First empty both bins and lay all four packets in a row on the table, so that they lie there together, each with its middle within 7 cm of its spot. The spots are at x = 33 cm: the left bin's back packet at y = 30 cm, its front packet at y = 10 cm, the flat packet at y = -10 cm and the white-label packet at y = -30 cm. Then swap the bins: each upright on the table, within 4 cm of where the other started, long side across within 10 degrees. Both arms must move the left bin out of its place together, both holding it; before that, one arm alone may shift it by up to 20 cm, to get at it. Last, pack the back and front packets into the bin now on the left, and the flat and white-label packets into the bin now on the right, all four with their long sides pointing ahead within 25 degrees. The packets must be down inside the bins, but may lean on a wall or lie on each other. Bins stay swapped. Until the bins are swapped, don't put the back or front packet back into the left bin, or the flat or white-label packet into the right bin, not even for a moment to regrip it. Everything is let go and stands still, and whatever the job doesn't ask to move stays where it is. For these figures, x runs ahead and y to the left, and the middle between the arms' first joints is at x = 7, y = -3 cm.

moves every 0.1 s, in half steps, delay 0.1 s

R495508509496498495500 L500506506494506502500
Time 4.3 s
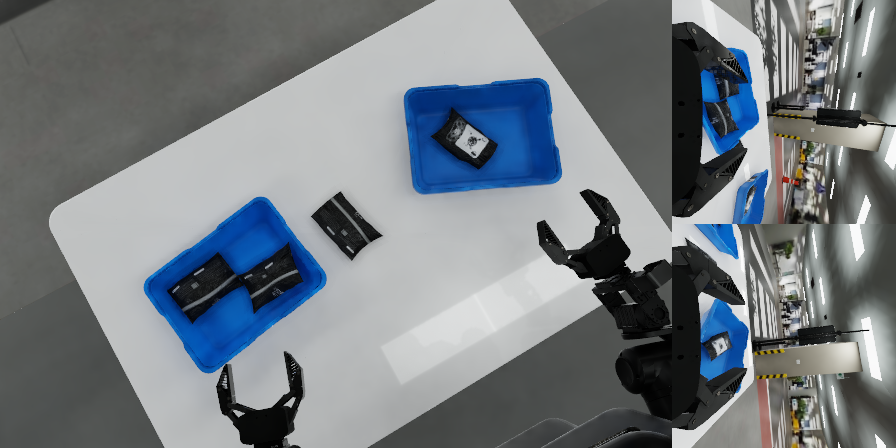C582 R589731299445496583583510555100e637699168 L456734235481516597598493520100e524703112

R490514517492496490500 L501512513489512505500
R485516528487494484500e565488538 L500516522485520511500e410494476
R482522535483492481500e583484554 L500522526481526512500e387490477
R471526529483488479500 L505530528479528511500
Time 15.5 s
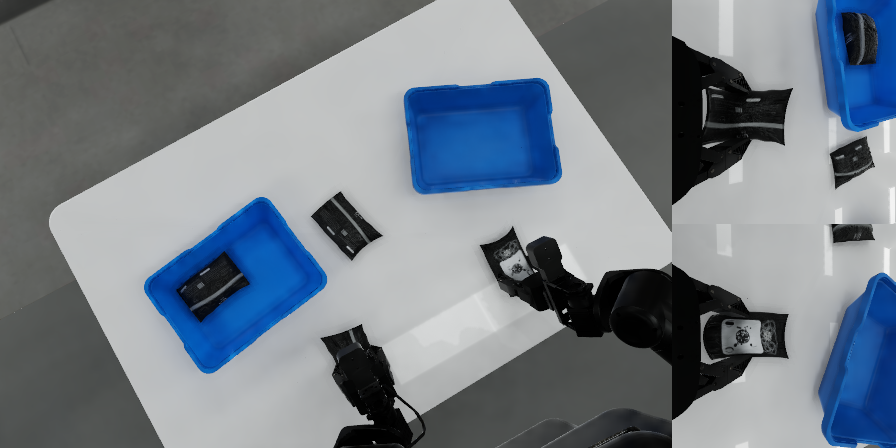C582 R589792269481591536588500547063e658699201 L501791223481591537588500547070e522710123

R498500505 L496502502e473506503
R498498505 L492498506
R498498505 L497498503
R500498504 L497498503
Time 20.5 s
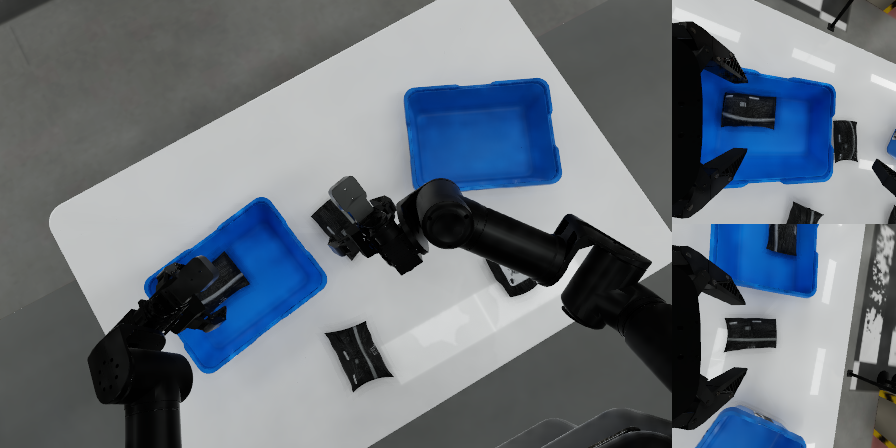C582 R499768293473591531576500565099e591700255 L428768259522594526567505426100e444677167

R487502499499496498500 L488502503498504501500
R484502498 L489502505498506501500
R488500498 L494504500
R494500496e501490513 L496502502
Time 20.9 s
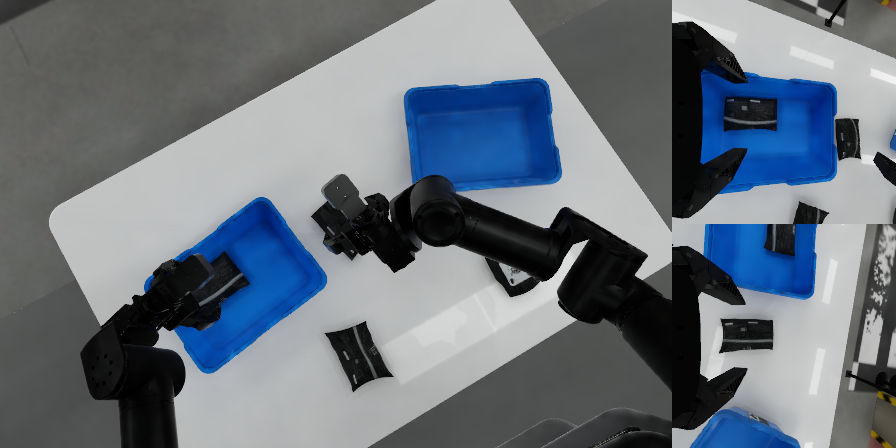C582 R497768294473591531575500566099e589698257 L426768260523594524563505423100e444677170

Re505492511
hold
hold
hold
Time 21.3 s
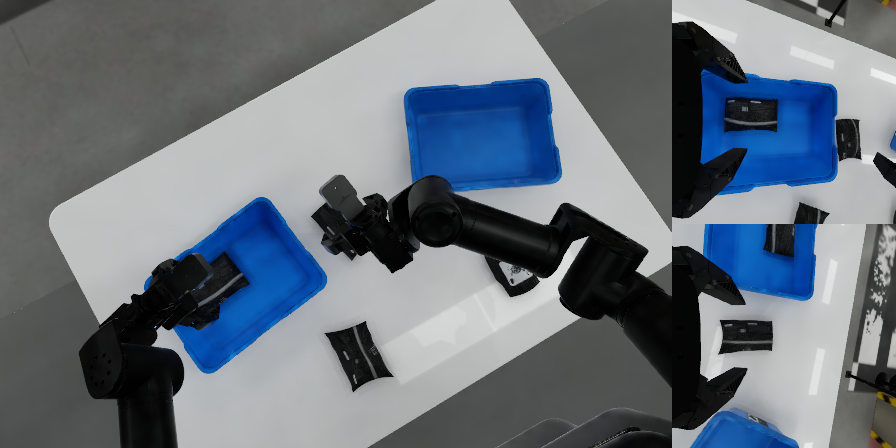C582 R496768294473591531575500567099e589697258 L426768260522594524563505423100e444677171

hold
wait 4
R502520499 L499520498
R502540499 L499538498
R505560496 L500560494
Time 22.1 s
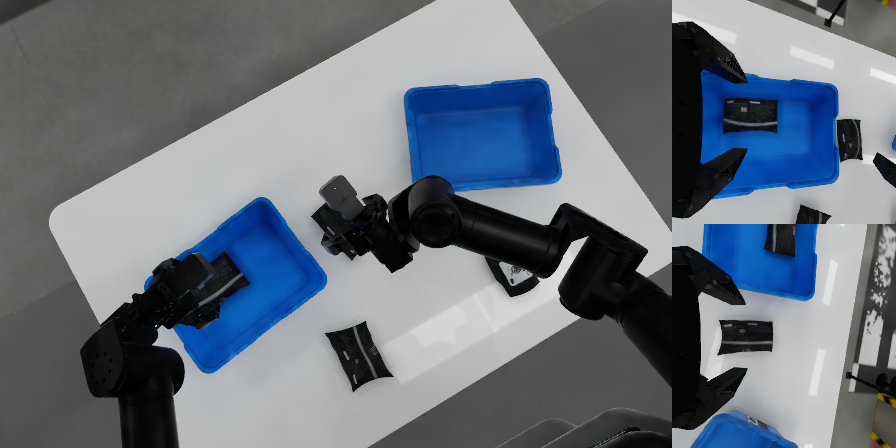C582 R496771294472591531574500567099e589697258 L426770261522594524563505423100e445678172

R504566494 L500564494500498500500
R507556495 L499554492
R506544498 L499544492
R502538499e495494504 L498538496
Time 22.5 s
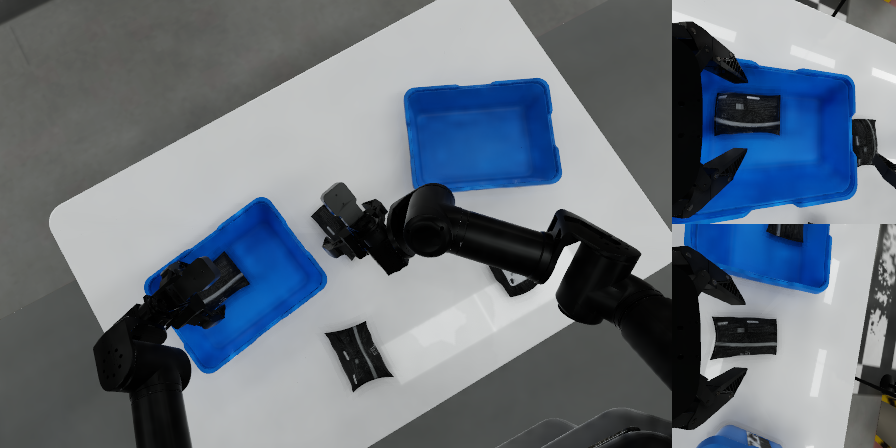C582 R496782293473591531574500567099e588698256 L426781260522594525563505423100e449682177

R503534497e496494506 L500534496
R504520505 L498522496
R503518503 L498518496
R499516503 L498518496
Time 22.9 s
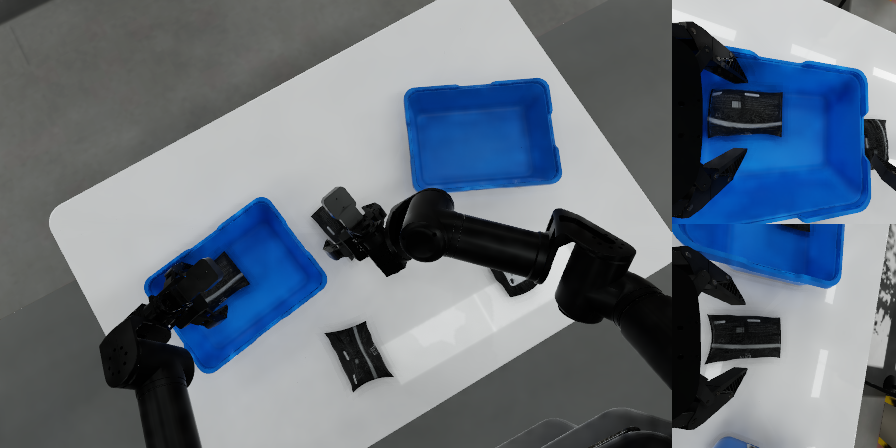C582 R496788293473591530574500567099e587697257 L426787260522594525564505423100e452685181

R501516502 L499516498
R501514502 L497516499
R501514502 L497514499
R501514502 L497514499
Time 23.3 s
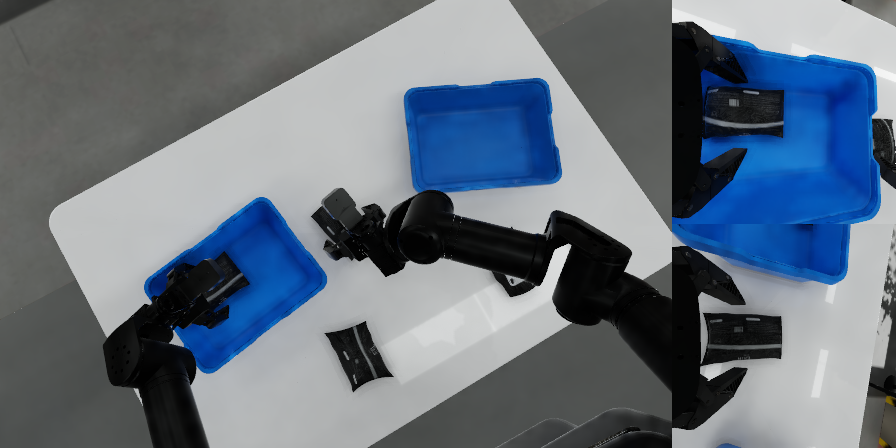C582 R496791293473591530574500567099e586697256 L426790260523594524563505423100e454686184

R501510502e499492509 L497510499
R501504502e500492511 L498504501
R503500507
R502500504
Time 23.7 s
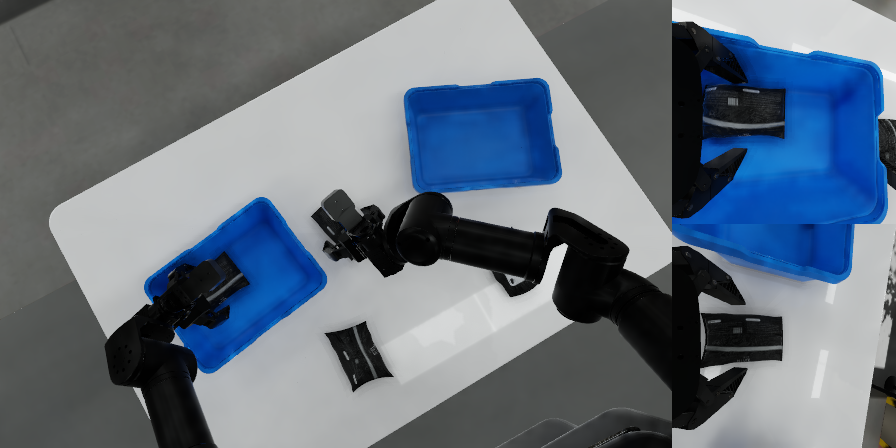C582 R496792293473591530574500567099e585696257 L426792260522594524564505423100e456687187

hold
hold
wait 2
R500500500500500500460 L500500500500498500460
R500500500500500500460 L500500500500498500460
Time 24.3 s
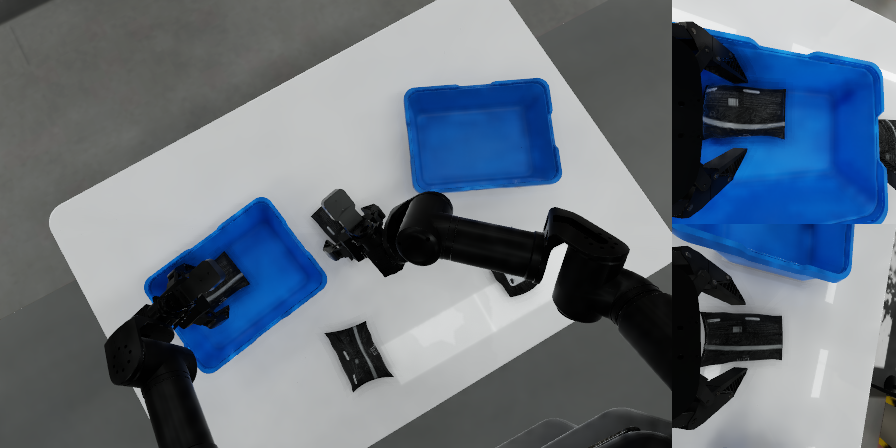C582 R496792293473591531574500567098e585696257 L426792260522594525564505423098e456687187

R500500500500500500460 L501500497500500500460
R500500500500500500460 L501502497500500500460
R504504500500500500460 L500504496498500501460
R504504500500500500460 L500504496498500501460
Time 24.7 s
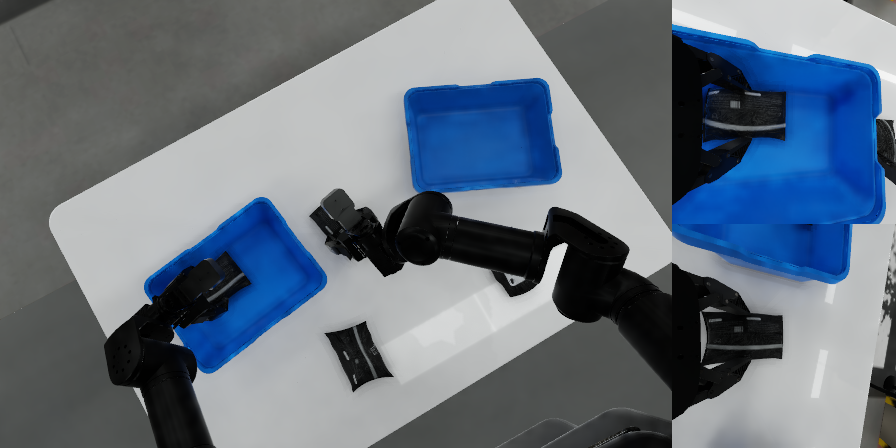C582 R496792293473591530574500567073e585696257 L426791260522594525564505423076e455686186

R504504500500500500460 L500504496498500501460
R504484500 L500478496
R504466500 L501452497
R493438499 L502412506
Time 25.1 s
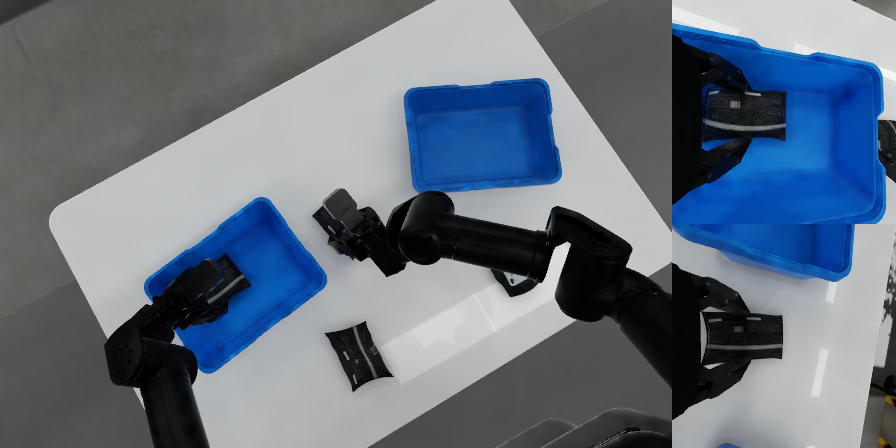C582 R498791293474592531574499567074e587696258 L425789258521595523564504424076e453685181

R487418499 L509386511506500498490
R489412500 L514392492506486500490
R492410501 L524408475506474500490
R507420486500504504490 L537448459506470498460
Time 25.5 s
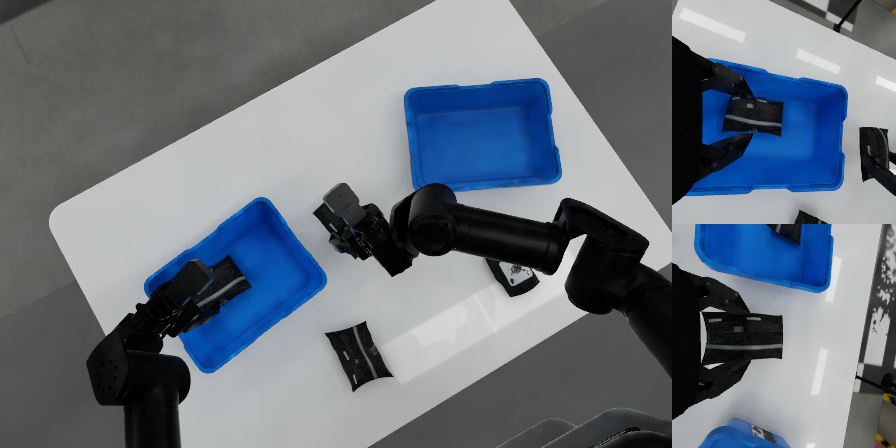C582 R498777292474592530575499567074e591696260 L426770256519595526571505430054e444678166

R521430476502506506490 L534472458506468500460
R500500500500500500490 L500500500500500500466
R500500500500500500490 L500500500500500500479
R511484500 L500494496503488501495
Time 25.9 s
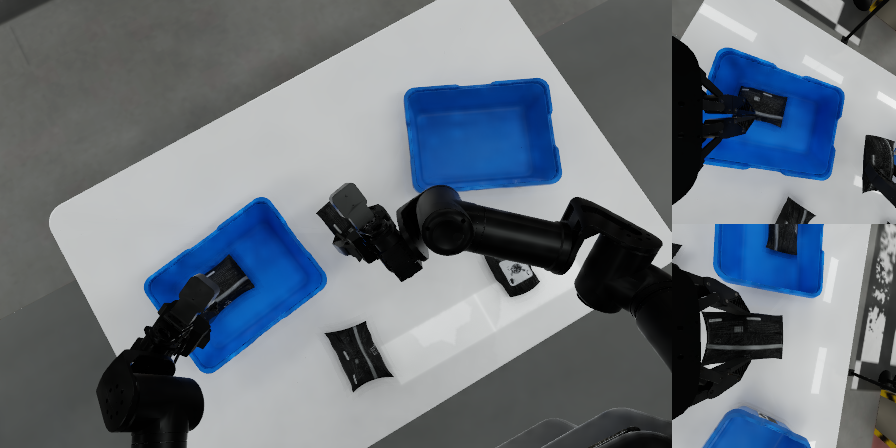C582 R501770291475592531576498565074e595697260 L429767251516594530580506440003e442675155

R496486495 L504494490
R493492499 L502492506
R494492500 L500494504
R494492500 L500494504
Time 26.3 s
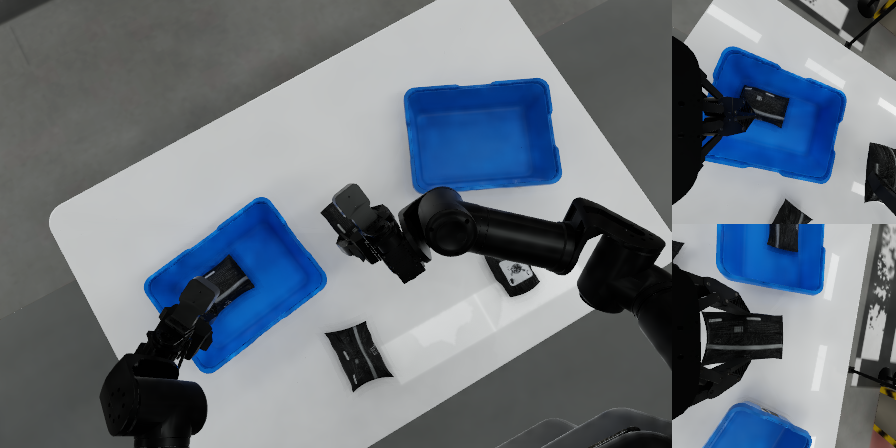C582 R502769290476591532576498565074e596697260 L430767249514594530581506442000e441675154

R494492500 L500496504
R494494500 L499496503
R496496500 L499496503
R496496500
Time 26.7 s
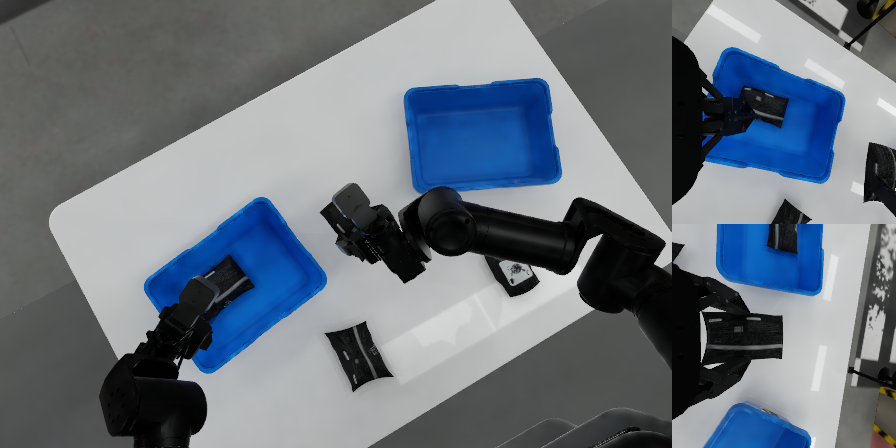C582 R502768290475591532576498564074e596697260 L430766250514594531581506442000e441675154

hold
hold
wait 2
R513486488500502500490 L499500503500502500540
R526472479501504502490 L500502506502504499540
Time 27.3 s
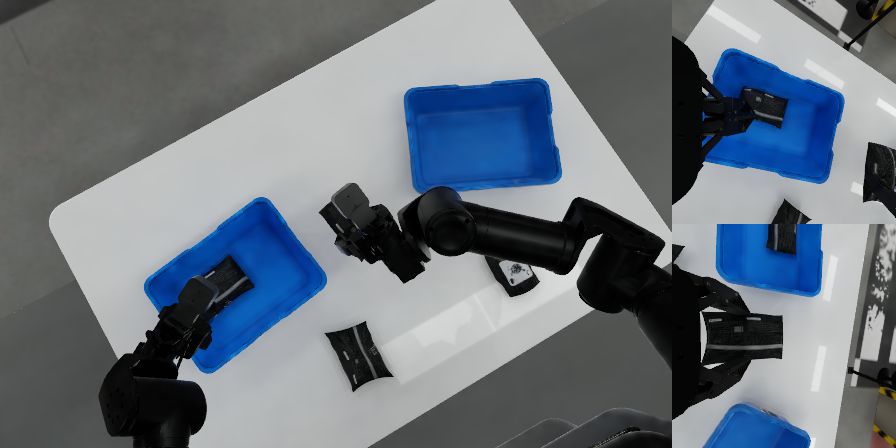C582 R502767290475591532577499564074e597697260 L430766250515594531581507442003e441675154

R543482463502506504490 L497504508502504499540
R552496453500508504490 L499506507499506498540
R555502445499508503490 L499504507499506498540
R555502449499510503490 L499502507502506499540
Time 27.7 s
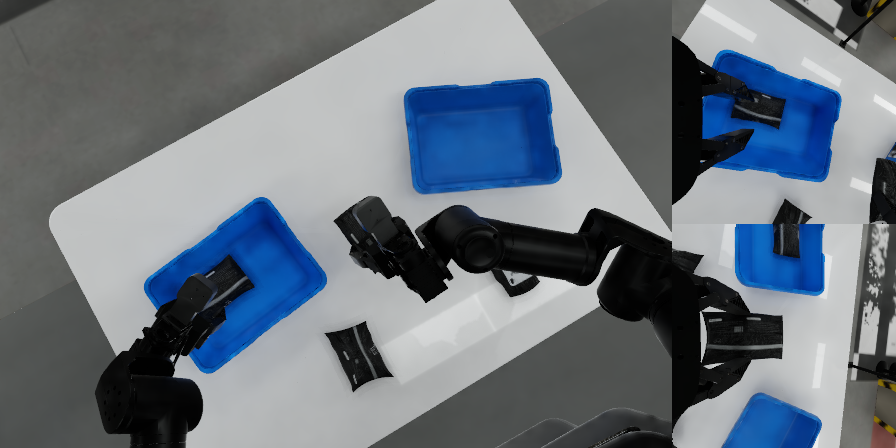C582 R510763283474590534580500560074e607701257 L430766252517593531579506439055e442675156

R554502447500508504490e566512477 L497504508502506499537
R557504450501508502490e565508480 L497504508499506498525
R558504446501508502490 L497504508499508498514
R557506444501508502490 L497504508502508499505
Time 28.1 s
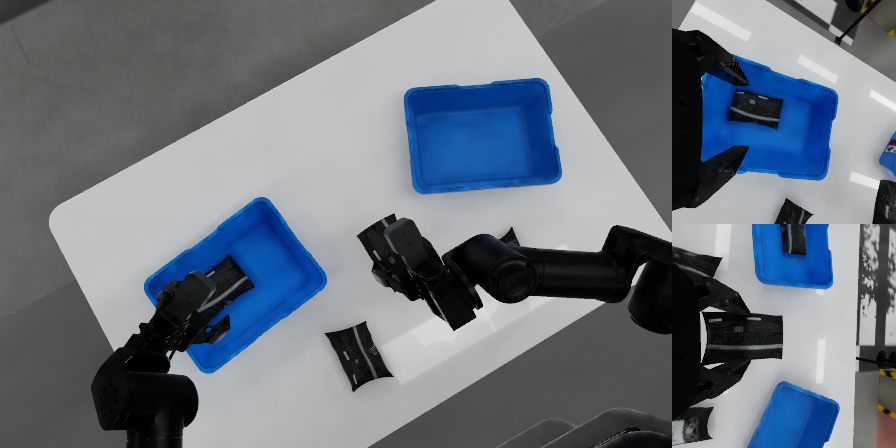C582 R521763274474589537584502554074e620704252 L429766254520593531576506435097e442676157

R557508444499508503490 L498504505
R551516444498506501490 L499504507499506498500
R551526444498504501490 L499504509501508497500
R549530445497504499490 L497504508502506499500
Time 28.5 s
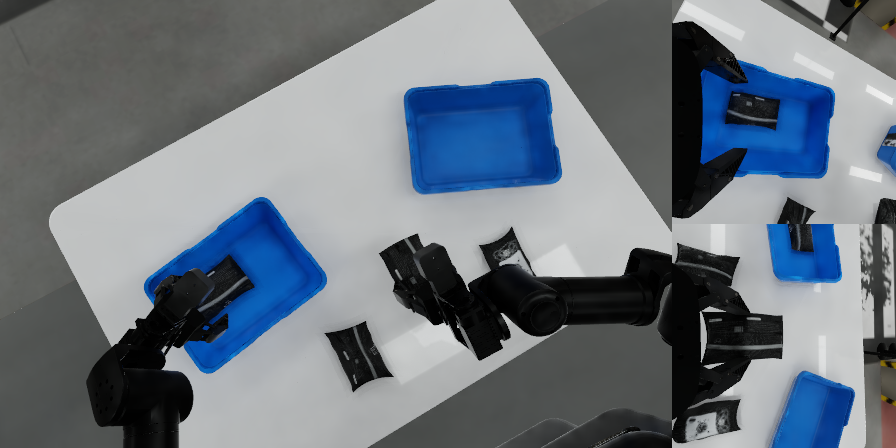C582 R531764264475589539587504549074e631706244 L429766255522592531573505432100e442676160

R543544446 L496506506500506500500
R533554450497502497490 L498504510500506500500
R532560452495502493490 L497504508499506498500
R528560458497500493490 L498504505501506497500
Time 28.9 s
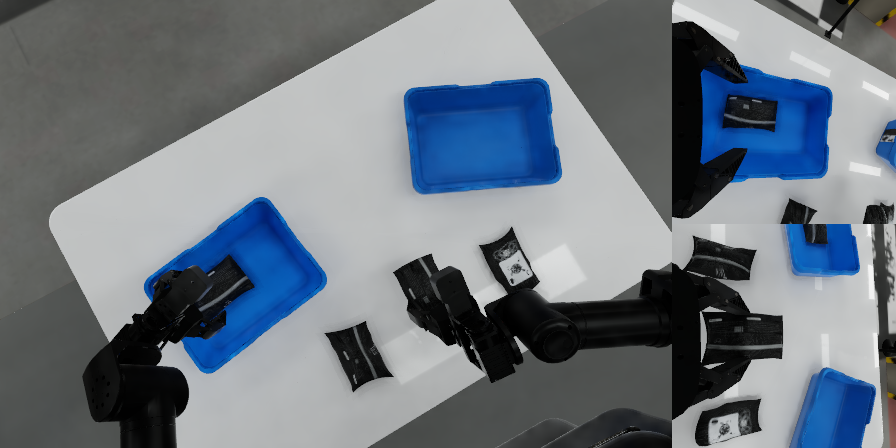C582 R539773255476589538588504547074e637706238 L429767257524592531570505429100e443677162

R521554461 L496504506502506499500
R519548466496500495490 L497504503
R516540472496500495490 L500502504500504500500
R510528483
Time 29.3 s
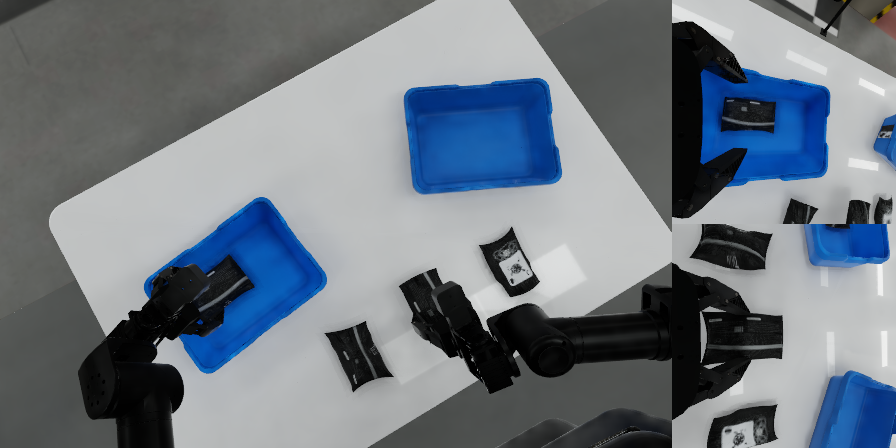C582 R542782249479591537589502546074e638707234 L428767259526591531568506426100e443678164

R507526486 L499504503
R505524491 L499504503500504500500
R506522493 L499504503
R506520493 L498504501
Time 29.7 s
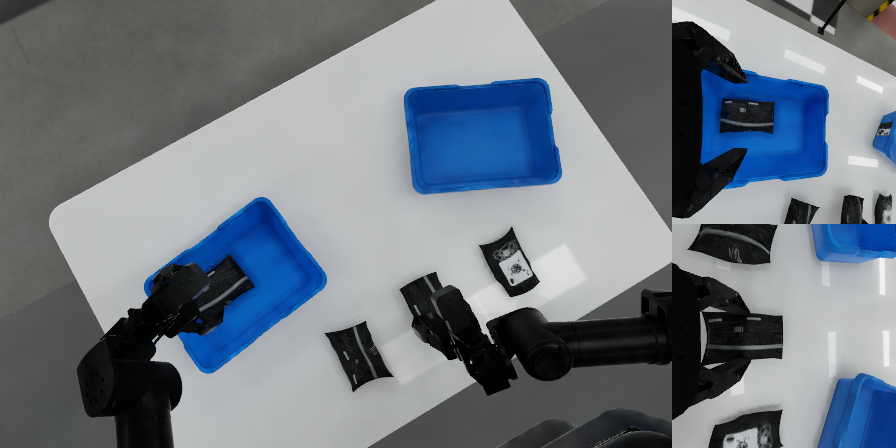C582 R543787247479591536589502546074e638708232 L428767259527591531566506425100e444678166

R504520494 L501504502499504498500
R503520492 L501502502
R504518494e498506484 L496504502
R506514493e499506483
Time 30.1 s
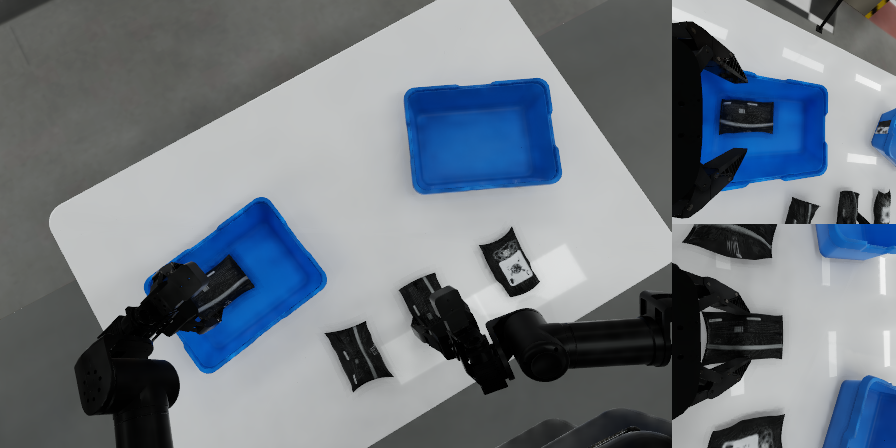C582 R543790247479591536588502547074e638709231 L428767260529591531565505424100e444678167

R507508495
R504504498
hold
R504502498
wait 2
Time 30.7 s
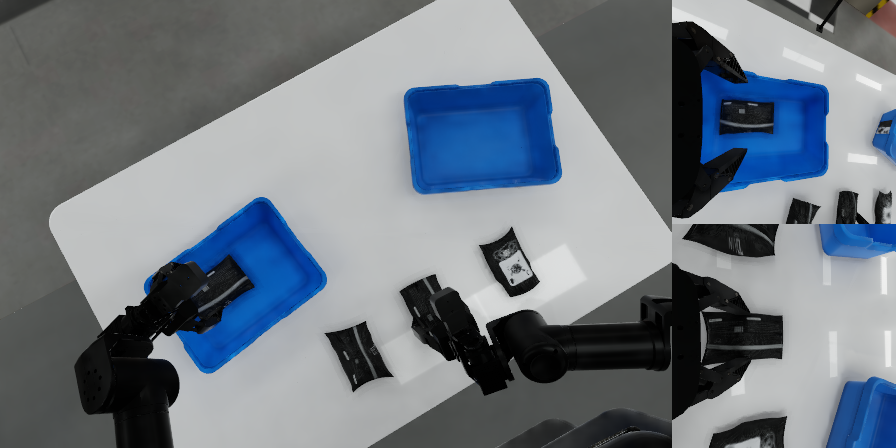C582 R543791246479591536588501547074e638709230 L428767260529591531565505424100e444678168

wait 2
L500520500496502502500
L499540498493502503500
L501558497489502505500
L498562494487502505500
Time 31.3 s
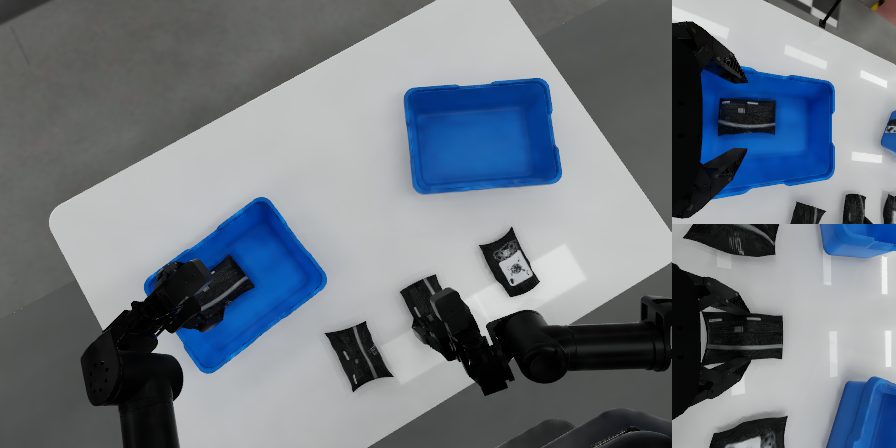C582 R543791246480591536588501547074e638709230 L428773260527592527563504423100e446680171

L498550496491502504500
L497540497
L495536498
L497534497496500502500
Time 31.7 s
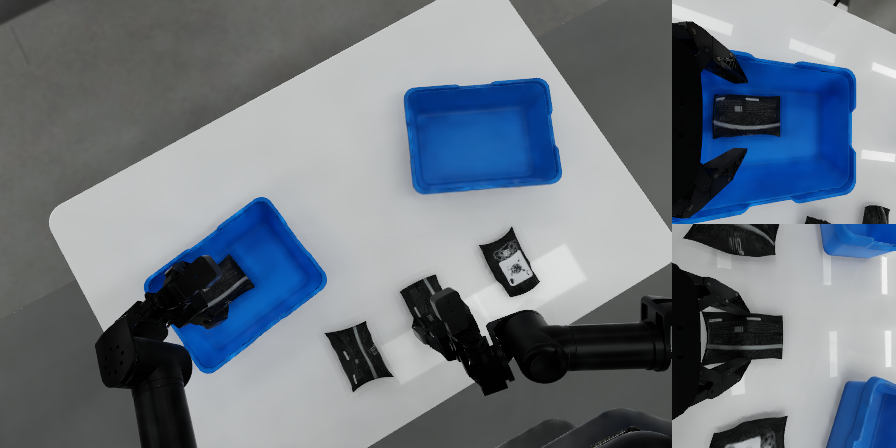C582 R543791246480591536588501547074e638709230 L428783260526594522562501422100e451683179

L497522497
L498514501
L497516499
L499518498
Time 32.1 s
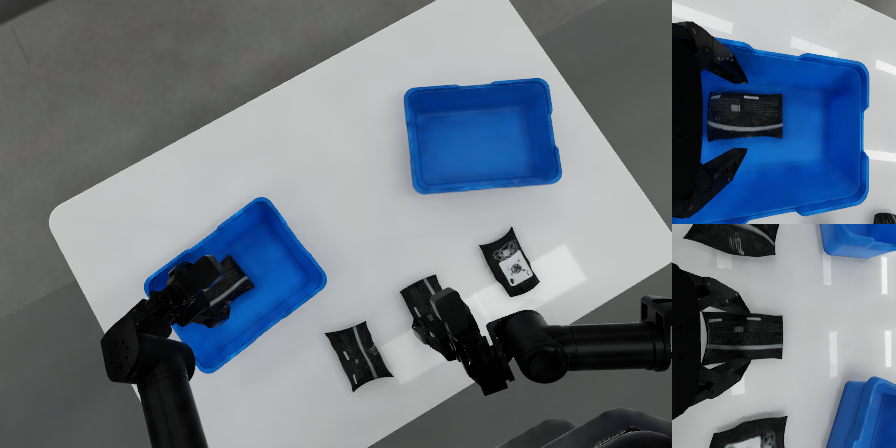C582 R543791246480591536588501547074e638709230 L428788259525595520562500421100e454685185

L497516499
L496514500
L497514499
L497510499
